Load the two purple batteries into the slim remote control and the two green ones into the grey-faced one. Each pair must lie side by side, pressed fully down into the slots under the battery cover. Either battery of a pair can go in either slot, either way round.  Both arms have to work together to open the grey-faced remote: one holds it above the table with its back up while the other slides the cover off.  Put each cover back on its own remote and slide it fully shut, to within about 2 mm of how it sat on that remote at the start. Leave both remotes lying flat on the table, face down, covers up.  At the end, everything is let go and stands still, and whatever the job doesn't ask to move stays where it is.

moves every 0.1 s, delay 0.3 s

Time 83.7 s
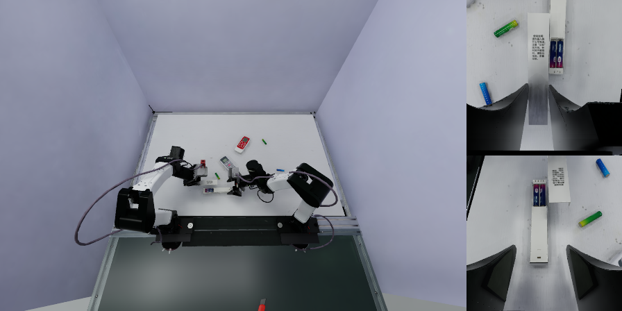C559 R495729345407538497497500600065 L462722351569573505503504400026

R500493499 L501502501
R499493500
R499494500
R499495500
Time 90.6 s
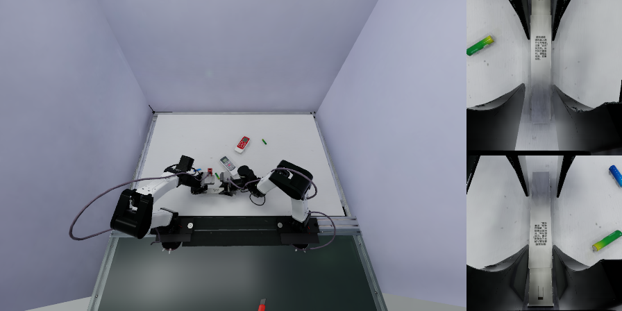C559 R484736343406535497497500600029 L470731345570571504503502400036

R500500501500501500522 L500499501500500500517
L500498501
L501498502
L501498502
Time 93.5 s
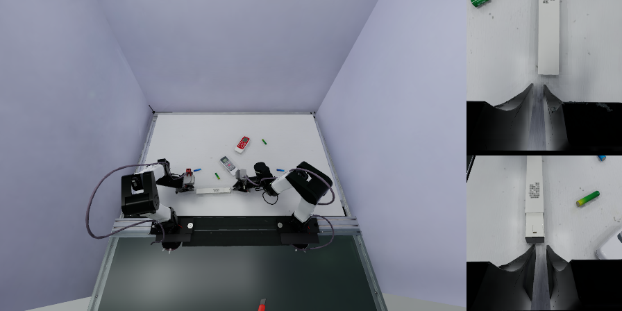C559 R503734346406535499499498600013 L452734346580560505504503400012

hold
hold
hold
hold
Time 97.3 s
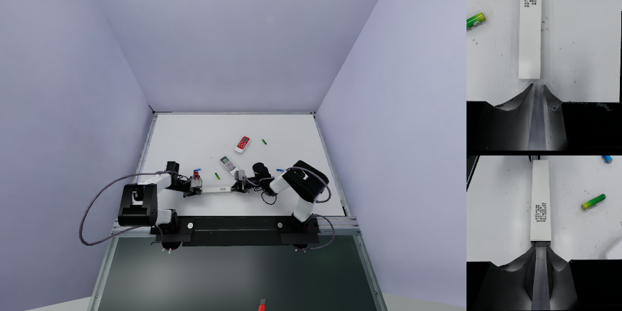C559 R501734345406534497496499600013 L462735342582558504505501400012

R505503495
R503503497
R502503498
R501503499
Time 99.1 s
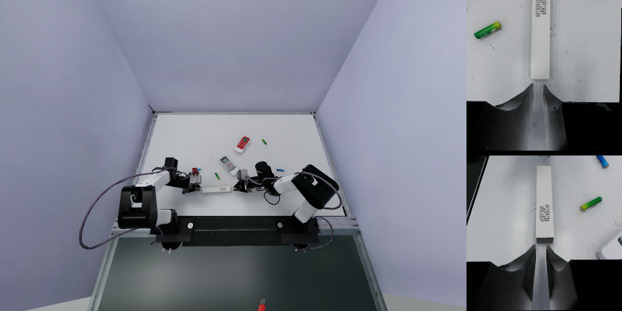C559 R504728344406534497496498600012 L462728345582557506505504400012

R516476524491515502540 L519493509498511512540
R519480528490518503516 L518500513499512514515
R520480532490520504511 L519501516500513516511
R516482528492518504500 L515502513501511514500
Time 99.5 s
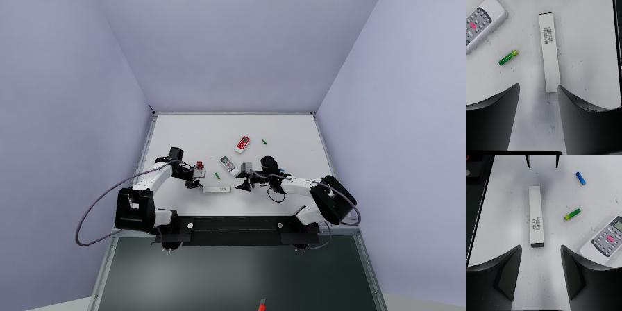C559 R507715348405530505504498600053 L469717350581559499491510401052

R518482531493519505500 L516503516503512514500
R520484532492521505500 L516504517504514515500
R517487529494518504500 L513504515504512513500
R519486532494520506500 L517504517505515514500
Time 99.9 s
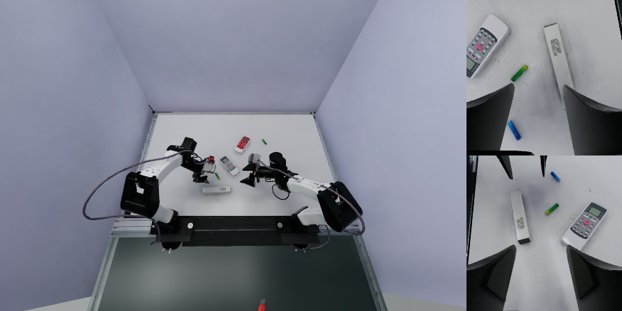C559 R513710355406528518521507598066 L477715355574566488477509403065

R520486534494521507500 L517505517506516516500
R517488529495518506500 L513504514505514514500
R520487533496520506500 L515507515506516514500
R521485535496521507500 L513508514505517516500
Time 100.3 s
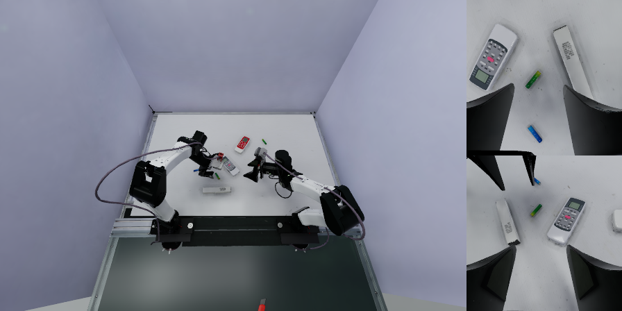C559 R519708362409526532536515592066 L483715361566572481464508407065

R527485542496525508500 L521508522507521517500
R530484547496528509500 L525510523507523518500
R528484545497527509500 L519515519506522519500
R524485542497524509500 L513516514505519518500
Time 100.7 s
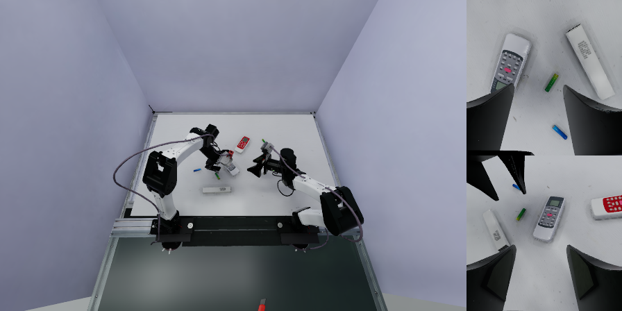C559 R526707369415526546552523582066 L491715369556579475449509414065

R520486539498521508500 L507515510504516516500
R514485532500516506500 L499511503503512514500
R511483529502514505500 L495511499502509511500
R510482527503512505500 L492511496502506509500
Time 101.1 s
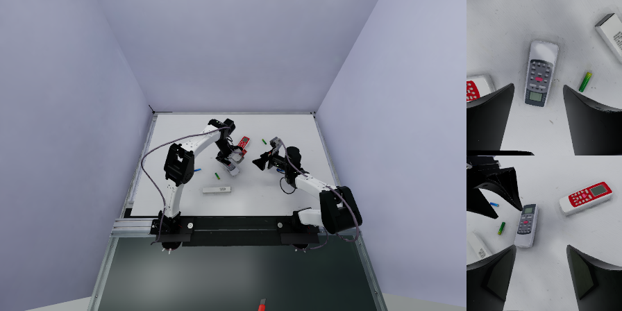C559 R534706378426526562567532566066 L502718378542586471433508427065

R511483527503512504500 L493513497502505508500
R510484527503511504500 L495514498502504507500
R509484525504510504500 L497515498501504507500
R508485524504509504500 L497515498502504506500
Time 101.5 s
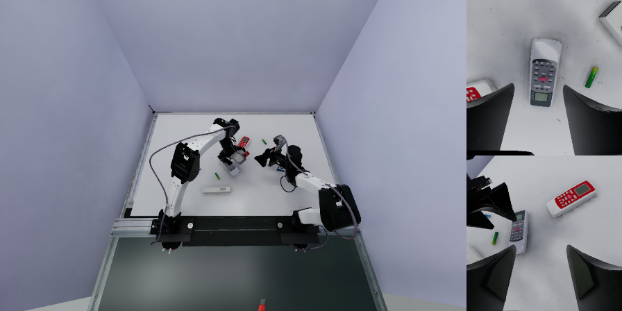C559 R537706382433526569573537557066 L503720379535588469427505431065

R508485523504509503500 L498515499502504506500
R508484523504509503500 L498513500503504505500
R506483521505508503500 L498512499502503505500
R505485519505507502500 L498511499502503505500
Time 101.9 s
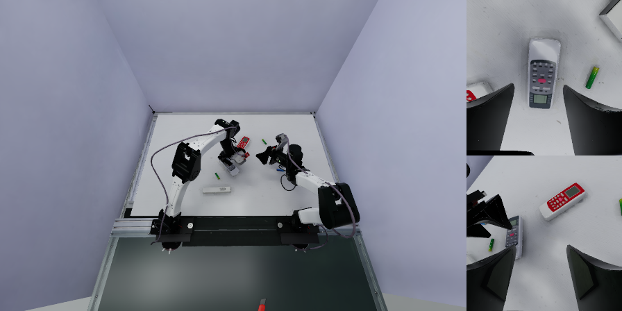C559 R539706385437527573576540552066 L502722379533589468427503432065

R503486517505505502500 L497510499502503505500
R502486516505504502500 L497509499502503505500
R502485515505504502500 L497509499503503505500
R502484515506504502500 L497508499503503505500
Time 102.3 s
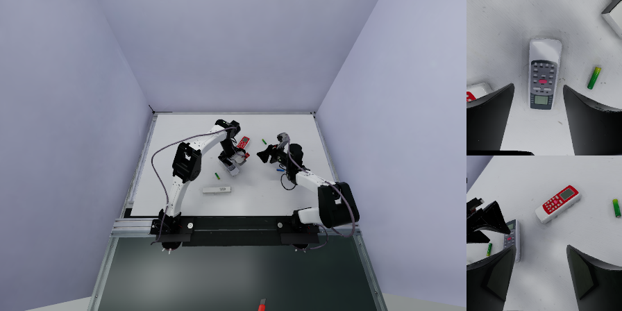C559 R541706387439527575578541548066 L503723379533589468426503433065

R501486513505503501500 L498507498502502504500
R501490509504502501500 L497507497501501503500
R501496505 L496505498
L497503499
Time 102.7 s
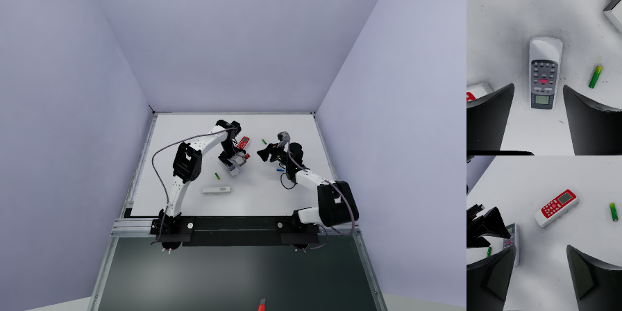C559 R541704389441525577578540548066 L503724379531590469425503434065

hold
R500502499 L500498501
R500502499 L500497500
R500502499 L500497500
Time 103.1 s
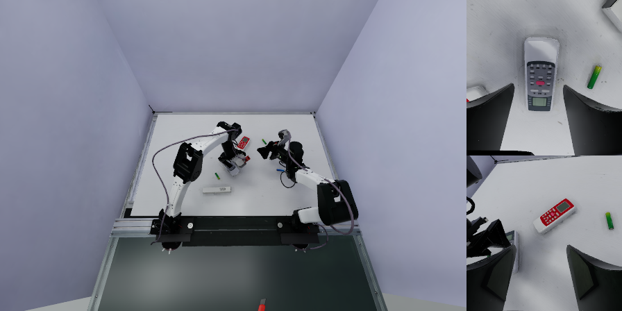C559 R541702391442522578579540548066 L502726379528591469424501435065

R499502498 L500497500
R500502498 L500497500
R499501499 L500497500
R500502499 L500497500
R500501499 L500497500
R499501499 L500497500
R499501499 L501504498499501499500
R499501499 L502510497
R499501499 L502515496
L503518495499502498500
L505513497499502498500
L507511498500503497500
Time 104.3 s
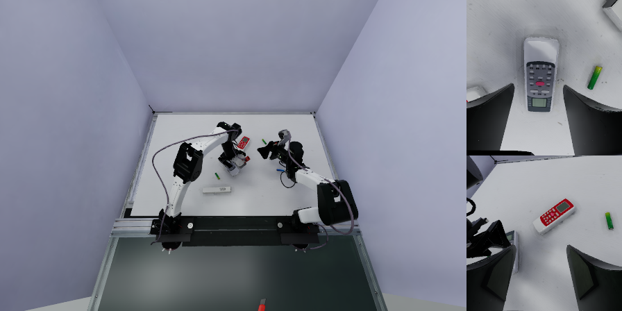C559 R541702391442522578579540548066 L502727378528591469424501435065

L508509498500503497500
L508511496499503497500
L507512496499503497500
L507513496499503498500
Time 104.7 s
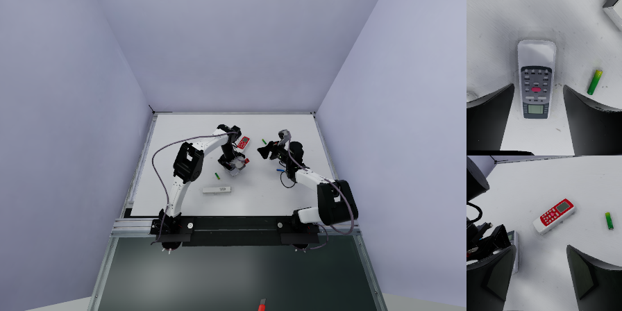C559 R541702391442522578579540548066 L501731378527591468424500435065

L507514496499503498500
L507513496499502498500
L506513496498502498500
L506511495498502499500
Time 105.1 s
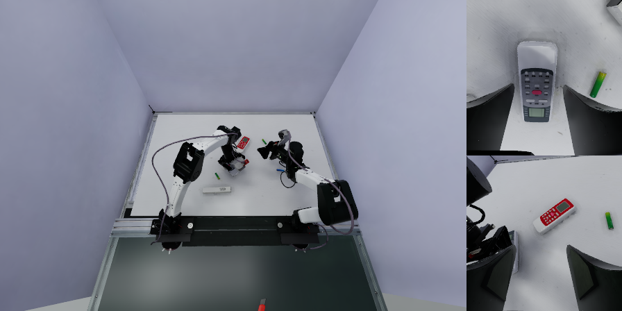C559 R541702391442522578579540547066 L501732378528591469423501436065

L506509496498502499500
L506509495498502499500
L505509495498502499500
L506509496498502499500
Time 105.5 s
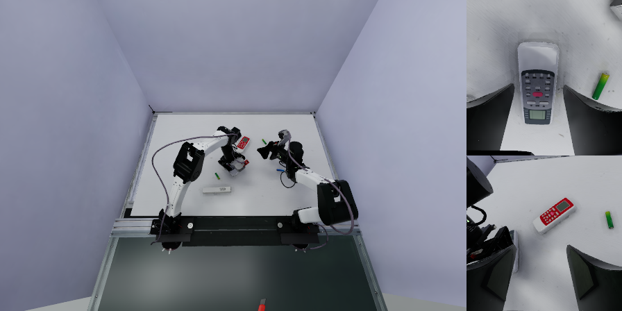C559 R541702391442522578579540547066 L502734378528591469423502436065

L505509496
L503508496
L501504498
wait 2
L500498501
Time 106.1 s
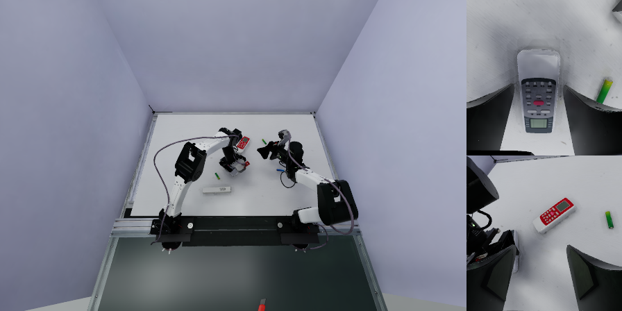C559 R541702391442522578579540547066 L503736376528590467422501437065

L499498501
L499498500
L499498501
L499498500
L499498500
L499498501
hold
L499498500500500500460
L499498500500500500460
L499498500500500500460
L499498501500500500460
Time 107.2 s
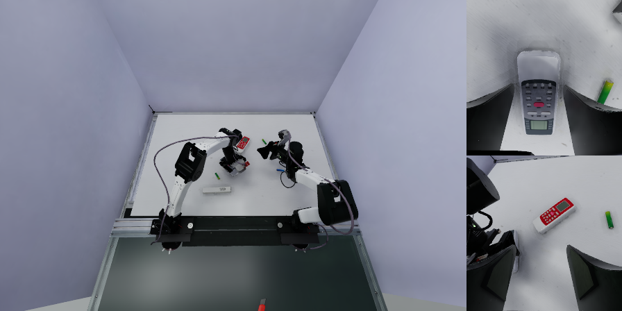C559 R541702391442522578579540547066 L503736376528590467422501437060

L500498501500500500460
L500498500500500500460
L500492501
L499487500
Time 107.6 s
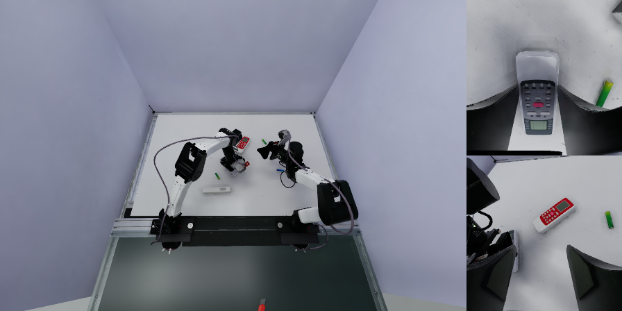C559 R541702391442522578579540547066 L503736376528590466422501437050

L500476500
L501467503
L501460507503492498490
L498458509503486498490
L497462509502478497490
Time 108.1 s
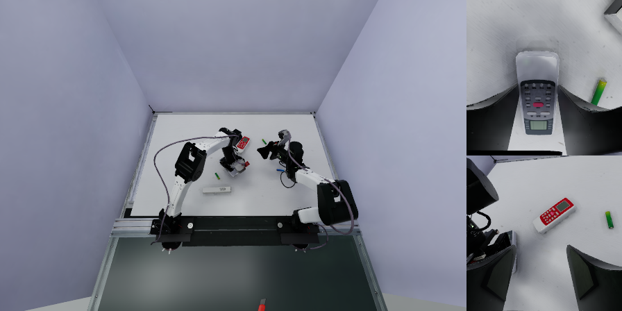C559 R541702391442522578579540547066 L502735375527590465422499438050

L499465510502473496490
L500470512502469495490
L500477512501468495490
L502482513500468494490
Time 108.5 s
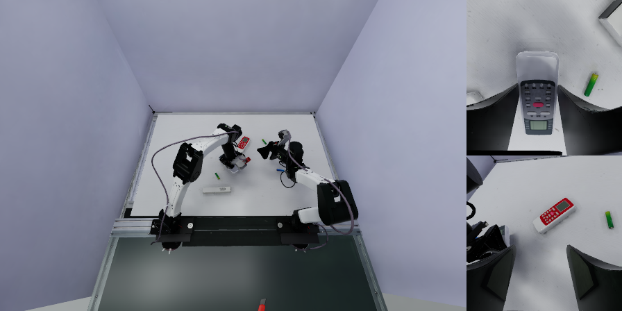C559 R541702391442522578579540547066 L502726377531590469428501431050

L503484515500467493490
L504484516500467491490
L505482517500467490490
L506480518500468489490
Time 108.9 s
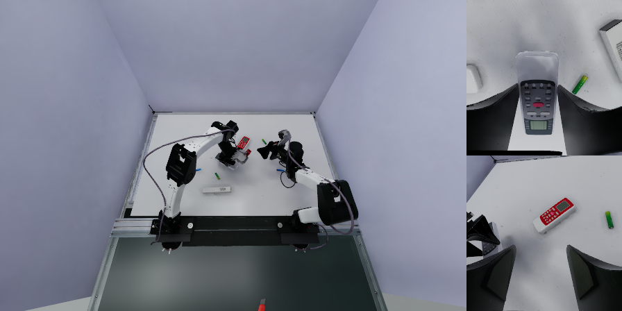C559 R541702391442522578579540547066 L501721378539589477449501414050

L507480519500468488490
R492493499496500507500 L507481519500469487490
R483485498493499514500 L507481519499469486490
R477479499490499520500 L508480520499470485490
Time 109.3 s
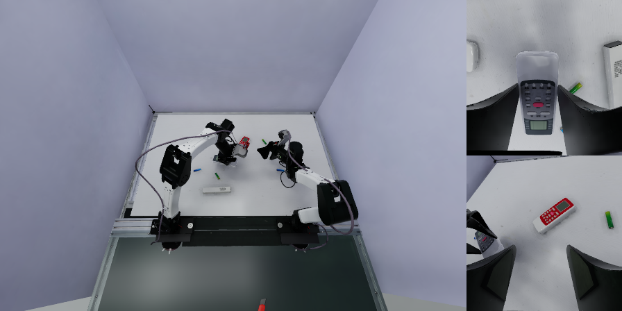C559 R541702391442522578579540547066 L499719380548587488475500403050

R473476500489499523500 L509478521499470484490
R473478501488500525500 L509478521498471483490
R473482501487500526500 L509478521498471482490
R473484502487500526500 L508477522498472481490
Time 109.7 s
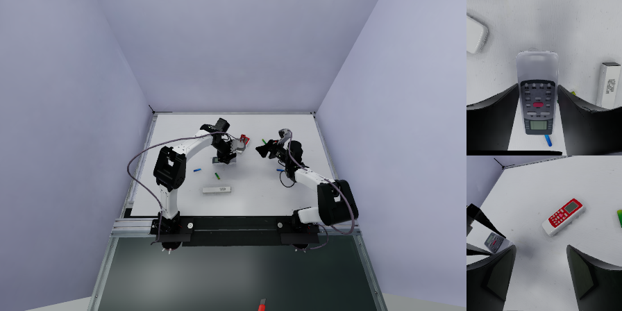C559 R537699391440520577574551544066 L498717382556583498502497400050

R473482503489500527500 L508477522498472480490
R474481504490501527500 L509475523498473479490
R474481505491501527500 L509473523498474478490
R475483506491502528500 L510472524497475477490
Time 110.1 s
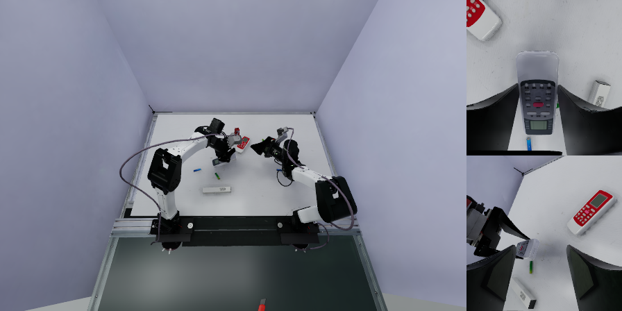C559 R529696389435518574559572535066 L498716385563577509527489404050

R475484506491502528500 L509472524497475477490
R476487506491502528500 L509471524497476476490
R476488505491502528500 L508471523497477476490
R477491505492502529500 L508469524497478474490
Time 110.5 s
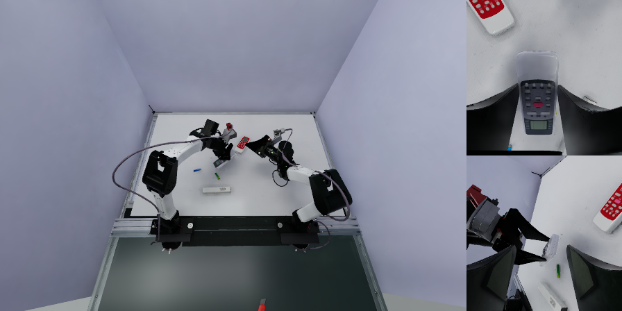C559 R521695389431512572540588524066 L497714387569569519547477415050

R478493505492503529500 L508467525497479474490
R486490504496503522500 L507466525497480473490
R494485503500503515500 L507465524497481473490
R501480503503503510500 L506464523497482472490
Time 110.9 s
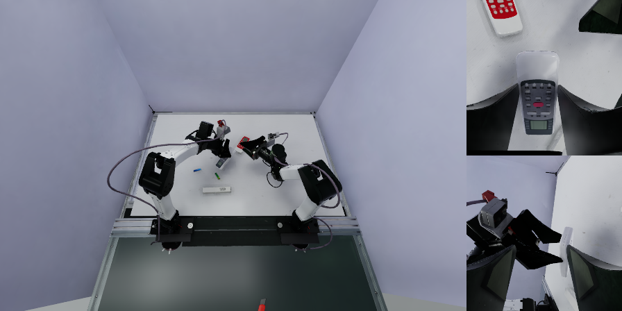C559 R513697390430506571519598511066 L497713390574560529559460430050

R502483503504503506500 L506463523498483471490
R501488502503502504500 L505462523498484470490
R501491502503502503500 L505461523498485470490
R500492501503501502500 L504460523497486470490
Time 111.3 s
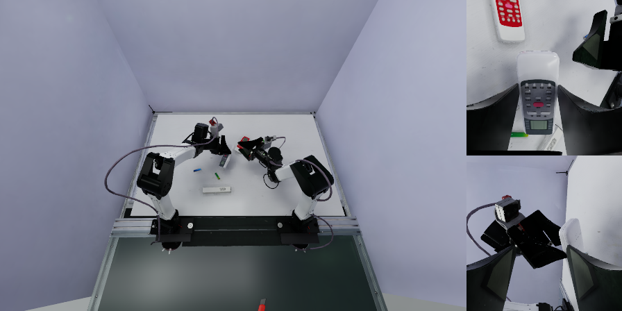C559 R510696390431500572506600506066 L497711393578550537562442447050

R500495500 L503462523497487470490
R499498500 L502466522495489470490
L501471521494490470490
L500474519493491469490
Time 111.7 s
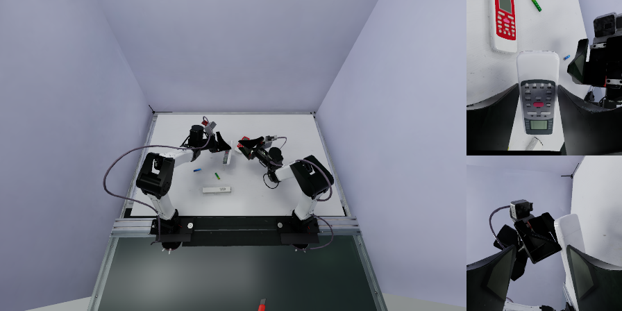C559 R510694391432497573503600508066 L497707396582535545554425462050

L500473518493492469490
L500474514497494476490
L499472514499496478490
L498471512500497479490
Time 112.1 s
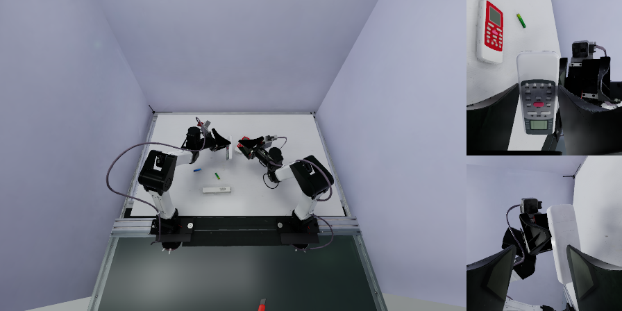C559 R510693391432496573503600508066 L497703400584521550537410477050

L497474512499497479490
L497477512498497479490
L497476512498497478490
L497475510500497481490
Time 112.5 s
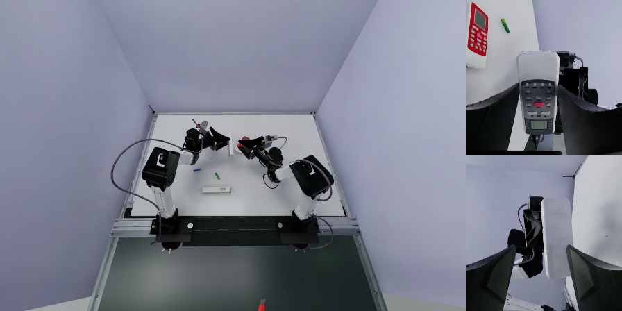C559 R510693391432496573503600509066 L497700403585511552521403486050

R500502499 L496476508503497485490
R500502500 L496476507505498490490
L496478506507497492490
L496483506507497494490
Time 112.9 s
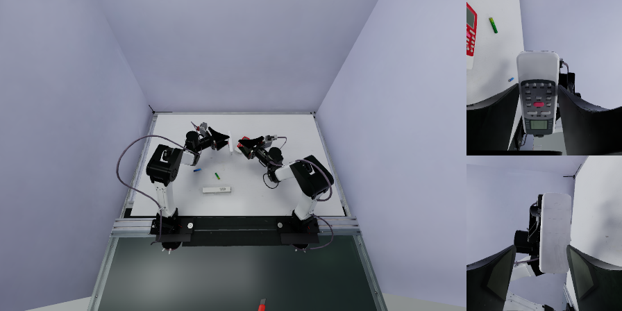C559 R510693391432495573503600509066 L498699405585503553507400495050

L497484506507497495490
L497485507507497495490
L497487506506497496490
L497489506506497497490
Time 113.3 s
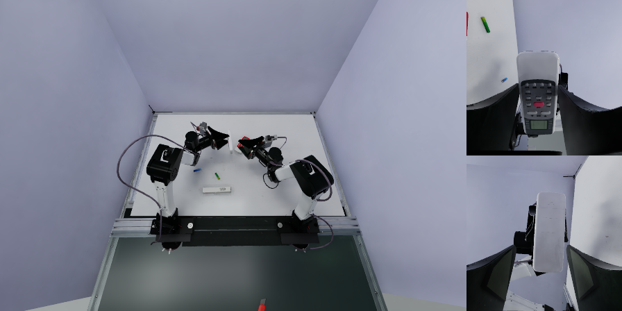C559 R510693391432495573503600509066 L497697405585500553503400495050

L498489505506498498490
L499490504505498498490
L500493503503499499490
L500496502
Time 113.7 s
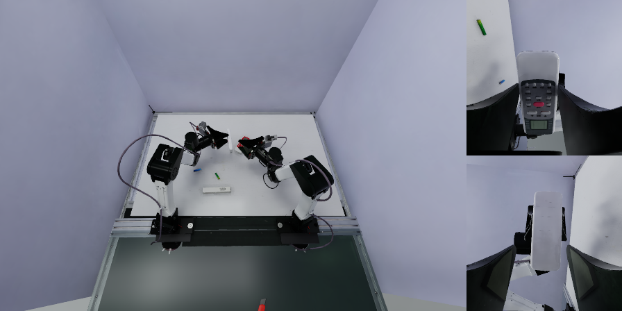C559 R510693391432495573503600509066 L497695405584496553500400493050

L501498501
hold
hold
hold
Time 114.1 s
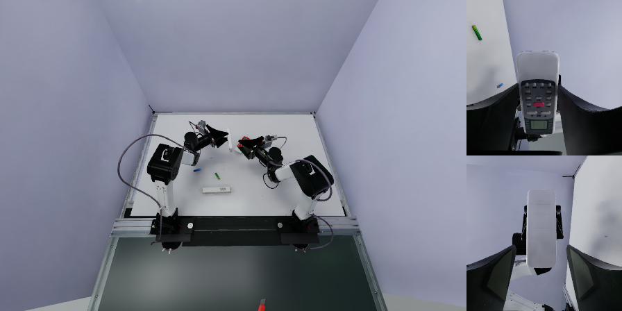C559 R510693391432496573503600508066 L497693406584493554499401489050

R493500498
R487500498
R482500497
R482500499
R490501501
R493501503
R495501503500503499500
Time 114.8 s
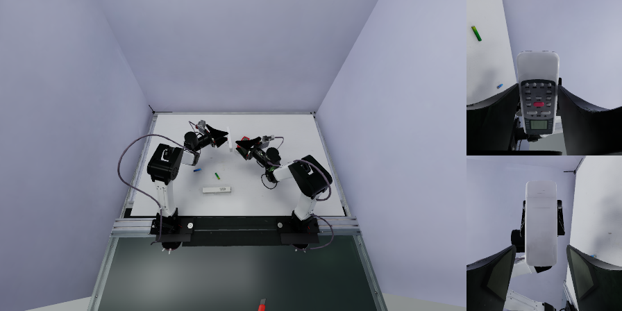C559 R506693389430496571503600509066 L497693406584493554499401489050

R495500503
R494500502
R493500502
R495501502
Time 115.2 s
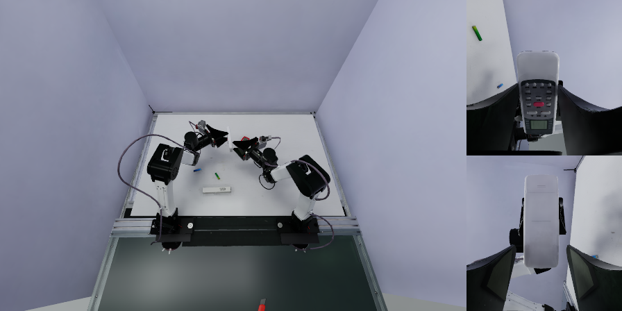C559 R503693389430496571503600509066 L497693406584493554499401490050

R496501502
R497501502
R498501503
R498500502
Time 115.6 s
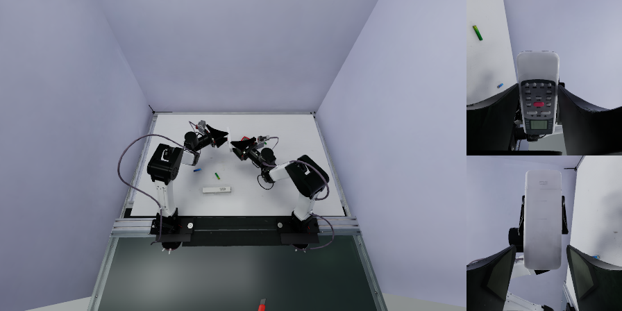C559 R500693389430496571504600509066 L497693406584494554499400490050

R499500503
R500500503
R500500502
hold
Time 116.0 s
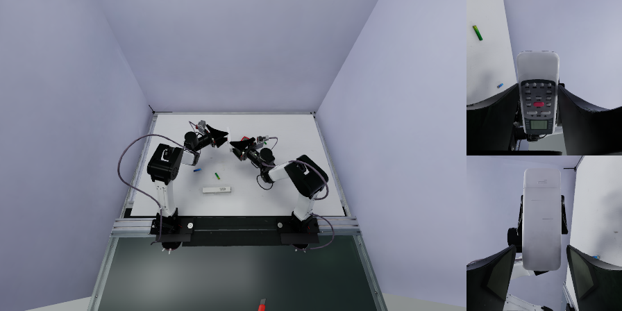C559 R499693389430497571504600509066 L497693406584494554499400490050

hold
hold
hold
hold
